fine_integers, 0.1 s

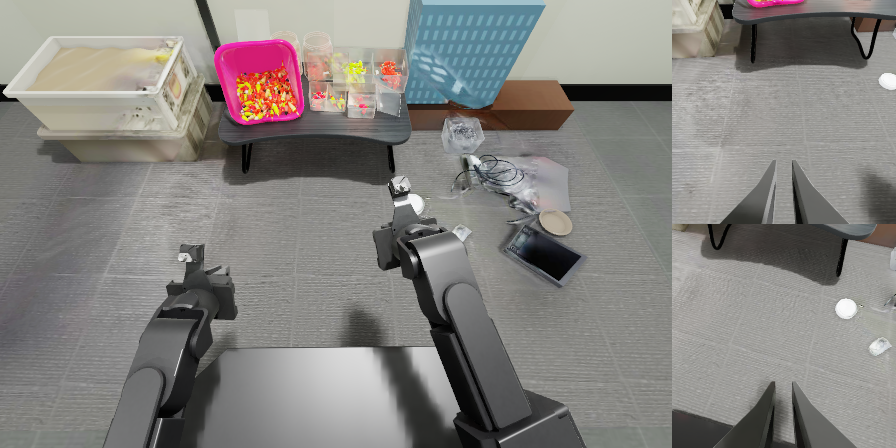R 476 -80 168, 62 16 -77, 25 -97 0, 13. L 417 229 131, 80 -4 -59, -5 -100 0, 12. Base. Camera 216 23 656, 50 -1 -87, -1 -100 0
47562,-7982,16801,-28524,-3651,-10328,1251,41726,22937,13113,27881,-696,14075,1191,0,0,0

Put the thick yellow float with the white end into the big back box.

47562,-8000,16796,-28510,-3664,-10334,1164,41726,22932,13113,27873,-707,14067,1235,821,110,0
